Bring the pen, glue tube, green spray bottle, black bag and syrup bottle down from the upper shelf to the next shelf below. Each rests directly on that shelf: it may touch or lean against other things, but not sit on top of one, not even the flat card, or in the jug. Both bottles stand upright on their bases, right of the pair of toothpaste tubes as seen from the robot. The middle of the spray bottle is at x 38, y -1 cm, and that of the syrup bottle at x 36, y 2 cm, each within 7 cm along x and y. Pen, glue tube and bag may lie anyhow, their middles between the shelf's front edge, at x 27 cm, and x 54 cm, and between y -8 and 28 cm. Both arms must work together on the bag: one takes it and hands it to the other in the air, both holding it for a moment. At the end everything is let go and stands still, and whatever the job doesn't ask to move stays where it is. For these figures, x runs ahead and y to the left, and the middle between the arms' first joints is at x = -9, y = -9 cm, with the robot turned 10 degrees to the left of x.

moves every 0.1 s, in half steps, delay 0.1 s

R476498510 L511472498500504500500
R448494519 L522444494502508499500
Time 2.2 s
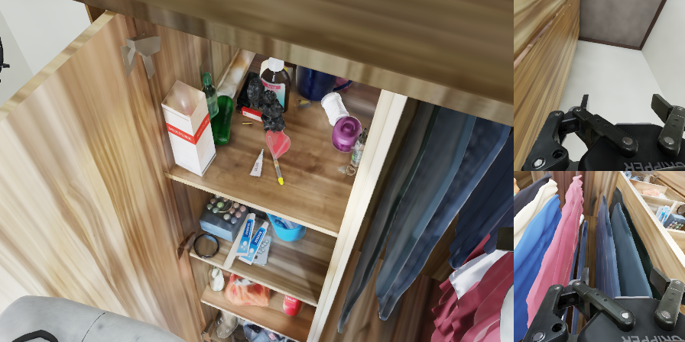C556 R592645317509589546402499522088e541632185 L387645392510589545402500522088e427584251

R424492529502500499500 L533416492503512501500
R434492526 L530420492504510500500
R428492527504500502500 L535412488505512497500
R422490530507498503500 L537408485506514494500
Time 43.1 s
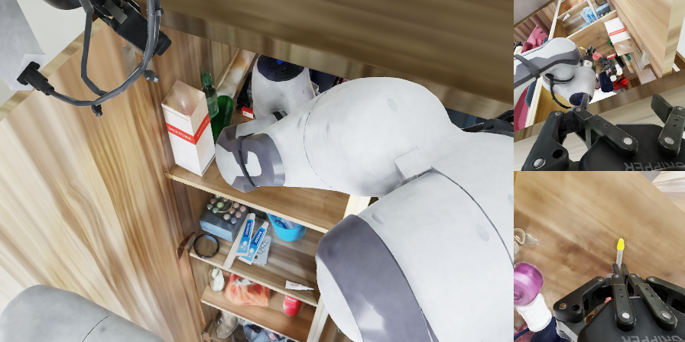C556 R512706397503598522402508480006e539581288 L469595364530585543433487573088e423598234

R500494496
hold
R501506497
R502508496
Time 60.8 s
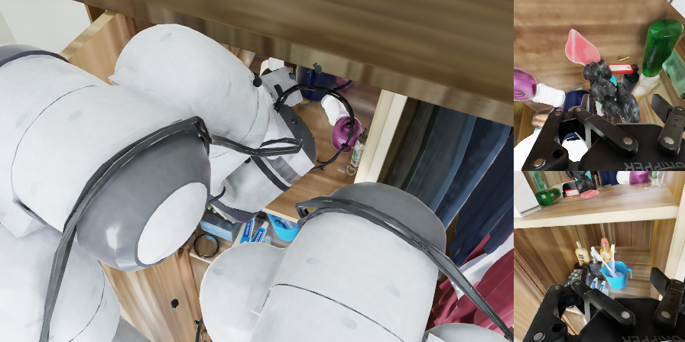C556 R519727353501529596598518493089e516589276 L503687417511574566406486531088e468575305

hold
hold
L496496498
L498494497
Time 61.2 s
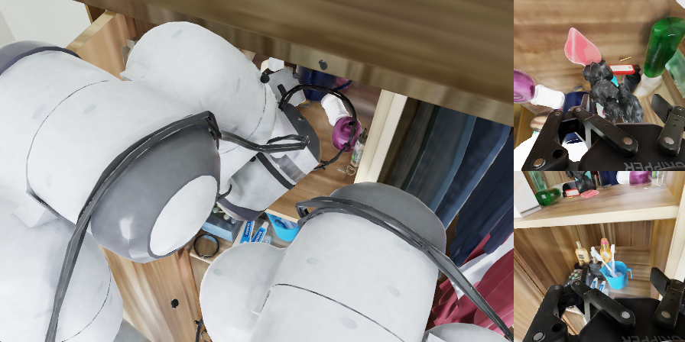C556 R519727353501529596598519493089e516589276 L504688418510574566406485531088e469576306

L498496497
L498496497
L498496497
L498496497
L498496497
L498496497
L498496497
L498496497
L498496497
R503500498 L498498497
L497500495
L497502495
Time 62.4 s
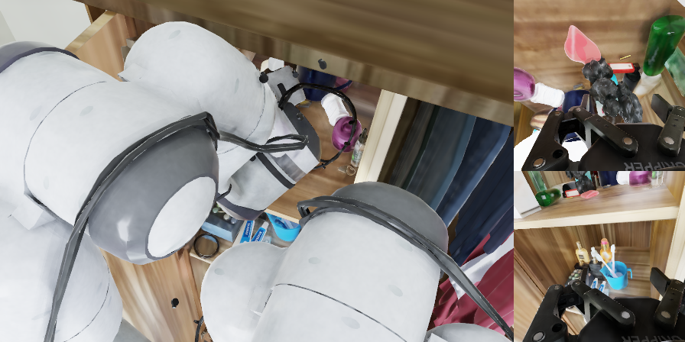C556 R519727353501529596598518493089e517589276 L504687418510574567406486530088e469576306

L498502497
hold
hold
hold
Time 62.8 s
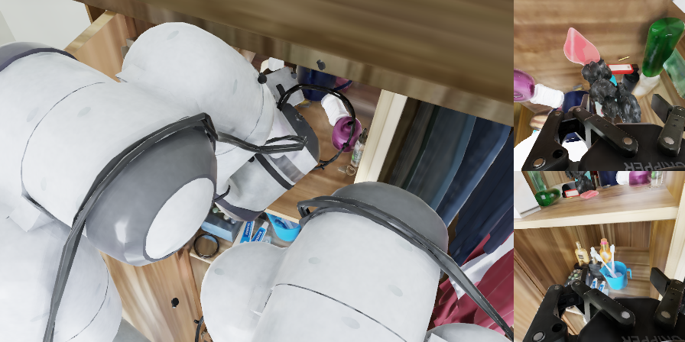C556 R519727353502529596598518493089e517589276 L503688418510574567406485530088e469576306

hold
L504502511
L506504522
L508504533
L510502541
L510502545
L510506541
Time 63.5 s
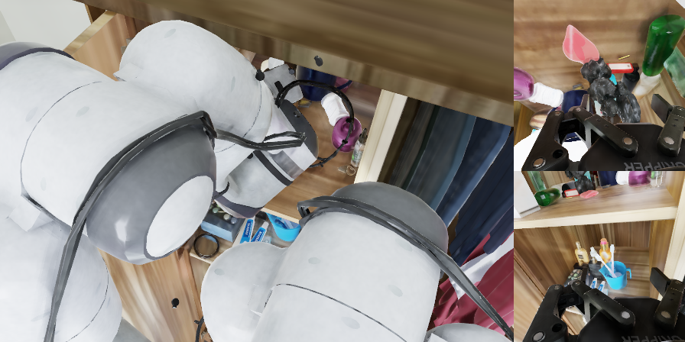C556 R520727353502529596598518493089e517589276 L503687420511574566406486531088e468576306

L511512538
L511516538
L510520541
L509520543
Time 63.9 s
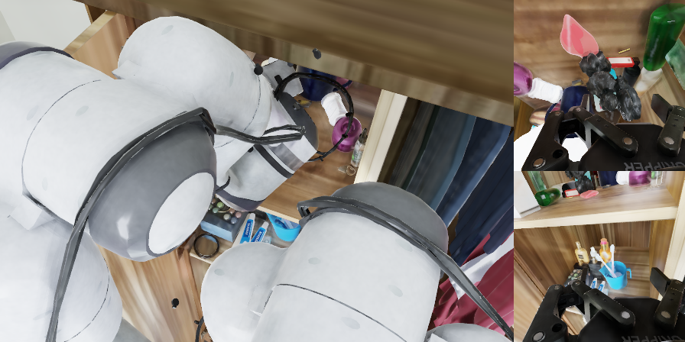C556 R520727352501529596598518493089e517589276 L504686422512574566406487532088e468576306

L508520542
L507520535
L508518530
L508518525
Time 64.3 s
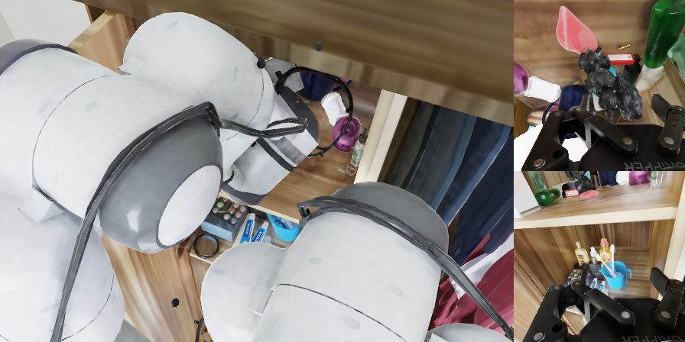C556 R520727352501529596598518493089e517589276 L504686424512574566406486532088e469577308

L507518524
L508518521
L507516519
L505514516
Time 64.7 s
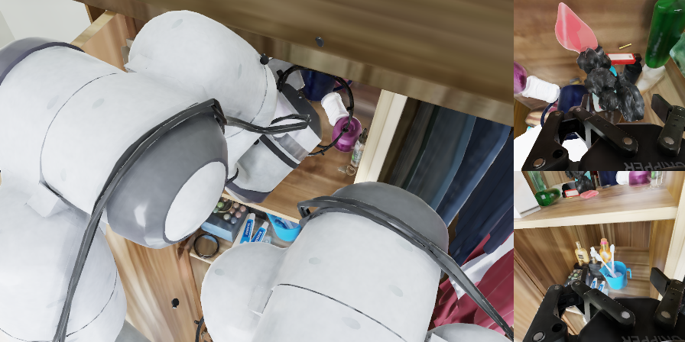C556 R519727352501529596598518493089e517589276 L505688426512574566406486532088e471577310

L502508511
L499500505
L496496500
L495492496
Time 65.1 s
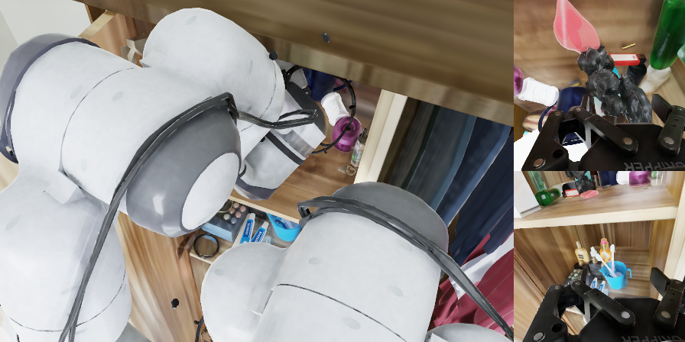C556 R519727352501529596598518493089e517589276 L506689428511574566406486531088e473579312

L494492494
L497494495
L499496494
L499496494
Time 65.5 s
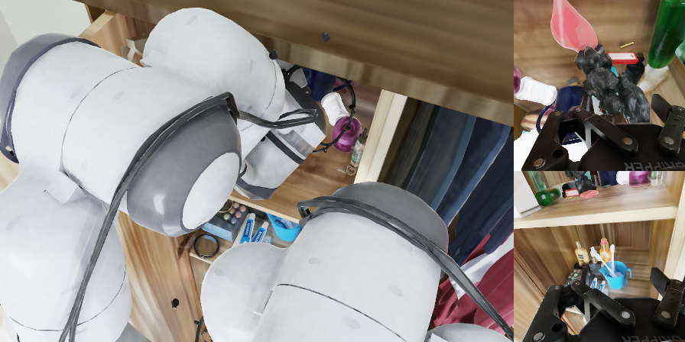C556 R519727352501529596598518493089e517589276 L505689428510574567406485530088e473579312

L500496493
L500496493
L500496493
L500496493
L500496493
L500498493
L500500493
L499500494
L500502496
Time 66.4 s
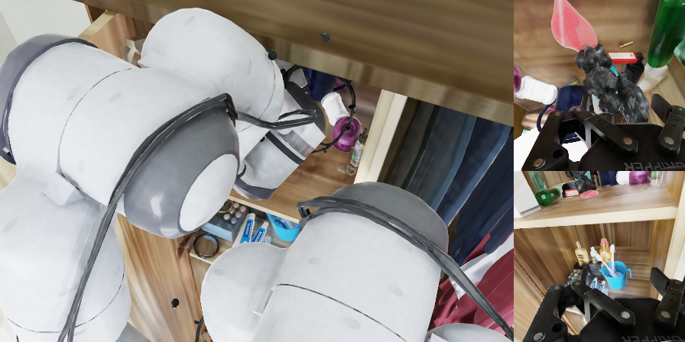C556 R519727352501529596598518493089e517589276 L505688428510574567406485531088e472578312

hold
hold
hold
hold
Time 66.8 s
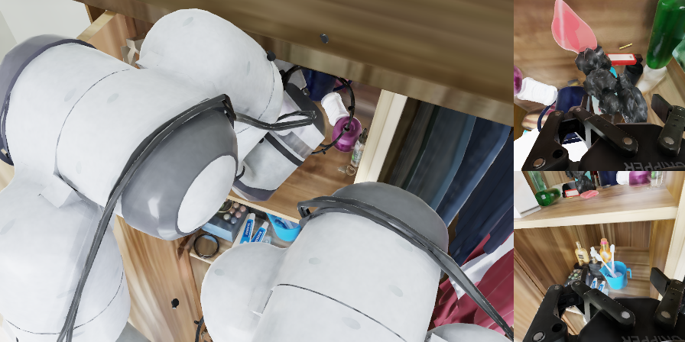C556 R519727352501529596598518493089e517589276 L505689427510574566406485531088e472578312

L503500501499500498460
L503500501499500498460
L503500501499500498460
L503500501499500498460
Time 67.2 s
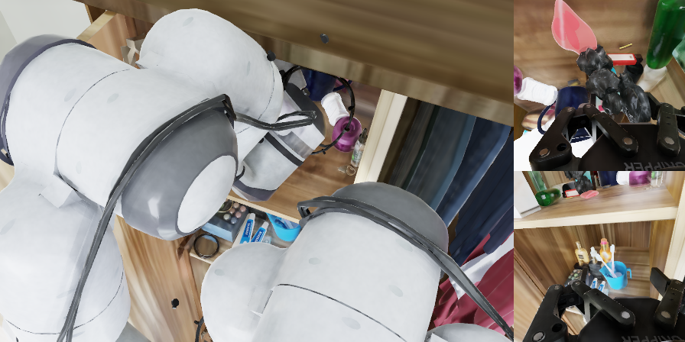C556 R519727352501529596598518493089e517589276 L505688427510574566406485531063e472578311

L501502502499500498460
L498512501497500499460
L496514500498500501460
L496512500498500501460
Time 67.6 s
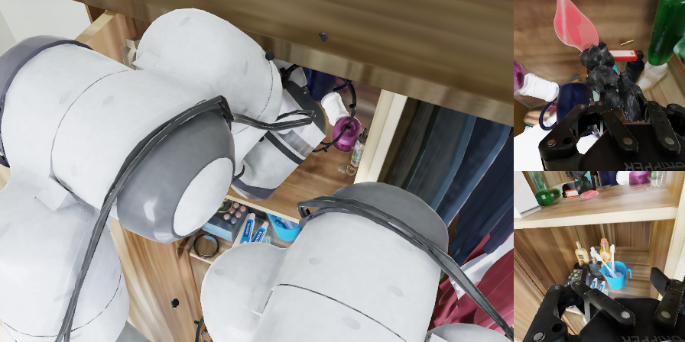C556 R519727352501529596598518493089e517589276 L505687427511574567406486531045e471578311

L496512500498500501460
L496512500
L496512500
L497512502
L497512502
L496498493
L495484487
L498474473499504503490
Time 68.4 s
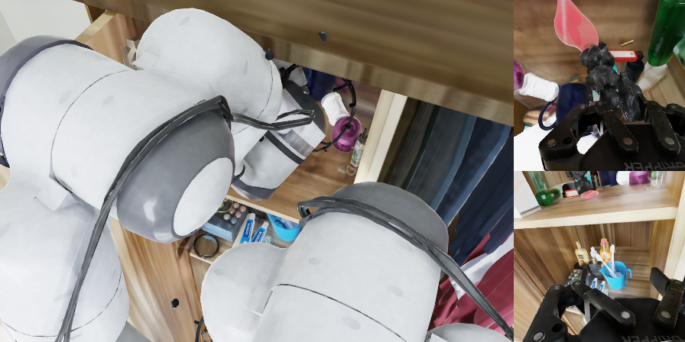C556 R519727352501529596598518493089e517589276 L505687427511574567406487530045e471578310

L506464464503512505490
L518464452507520508490
L522466440510526508490
L526470426511530510490
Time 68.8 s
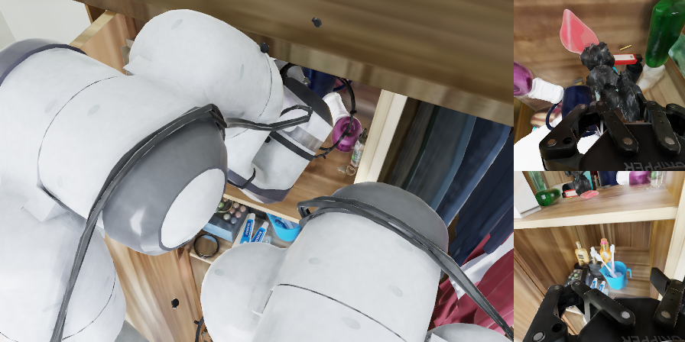C556 R519727352501529596598518493089e517589276 L506686422512574566408484535044e470576307

L525476417511532510490
L522474412510534508490
L521468413510536508490
L517464408504542507490
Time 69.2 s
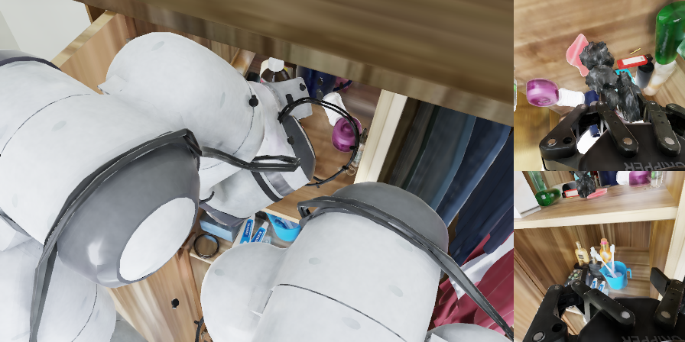C556 R519727352501529596598518493089e517589276 L510685411520574565417477551044e464574299

L515460405499546505490
L514452406494550501490
L510444408491554501490
L504438414491556501490
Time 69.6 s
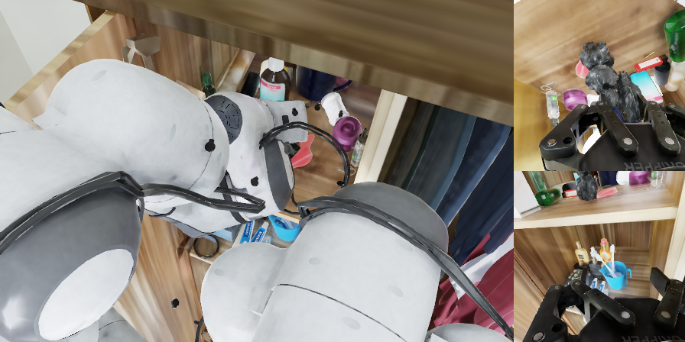C556 R519727352501529596598518493089e517589276 L513685397531578554432478570044e453572287

L499436417491556501490
L496442423493554500490
L494452427494554501490
L499468431496554500490
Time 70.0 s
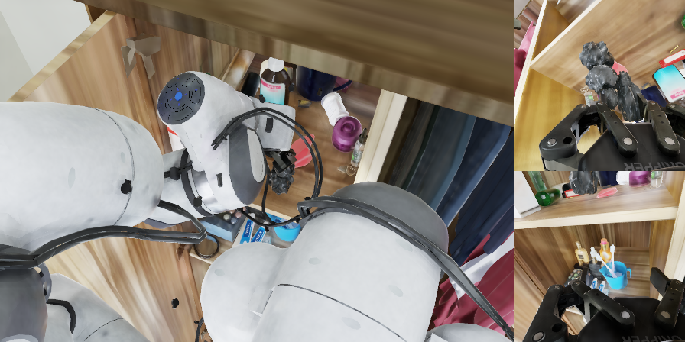C556 R519727352501529596598518493089e517589276 L514681385542582538452485586044e442573275

L502480436498554501490
L506496440500554500490
Re495502491 L515506442500556500490
Re494502490 L520518444502556499490e471504515
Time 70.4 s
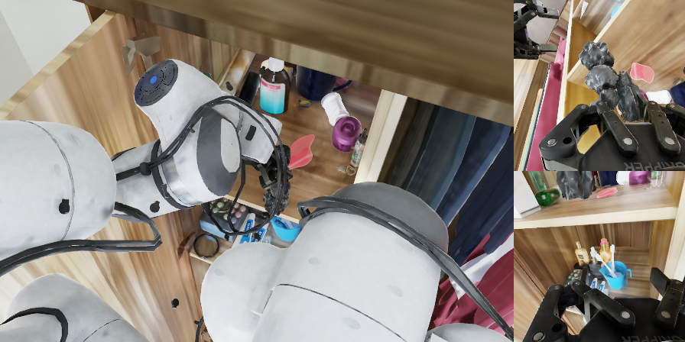C556 R519727352501529596598518493089e517589275 L514682373550585518480491598044e434575269

L520526448502556499490e481500527
L521534453503556498490
L523542456502554496490
R488498500491514501500 L526550461502554496490
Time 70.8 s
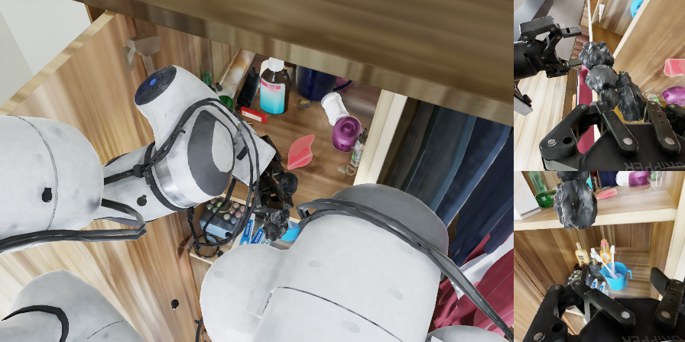C556 R519726353501529596598518493089e517589275 L516688363553585503506493600044e431576272

R477492504484530500500 L526556466501554497490
R459482510478540502500 L522538487502536499490
R445468517473542502500 L517520509504520500490
R450450521478534502500 L515500526504508500490
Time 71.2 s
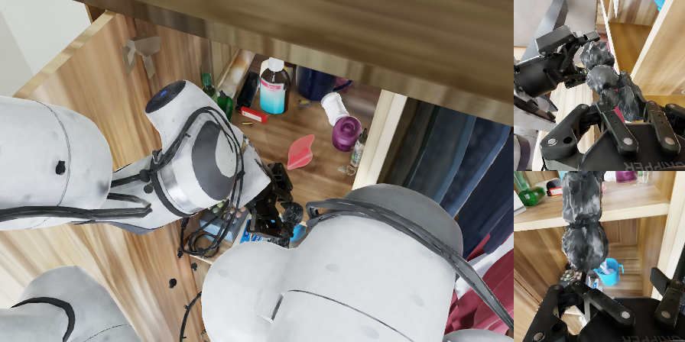C556 R517726351519537591595518473089e521586274 L518697353552585487531495595043e432575279

R466442520482526501500 L514488531505504497490
R483438522488518500500 L513490530
R493456516490512499500 L511490531
R499464514492506498500 L512492528
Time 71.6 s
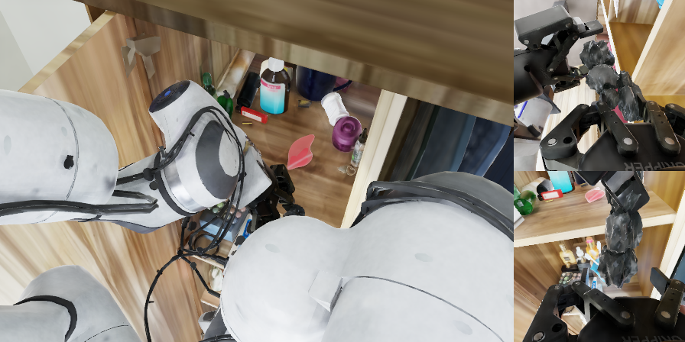C556 R512720352528542586591517462089e529581273 L518697354552584487532494594043e433574281

R503470512495504499500 L510496520
R504474511496502498500 L504498511
R506474510 L502500503
R508472509 Le508498493
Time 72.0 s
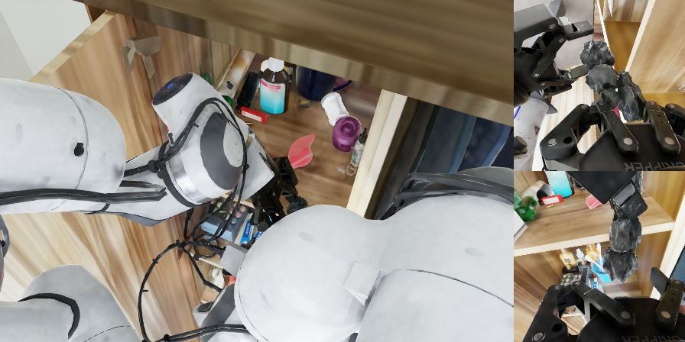C556 R511716353529544585590518460089e534579273 L520696358552584488533493594043e435574282

R508470509 Le506500490
R509466511 L498498497
R509470511 L496500498
R509476511 L495500499
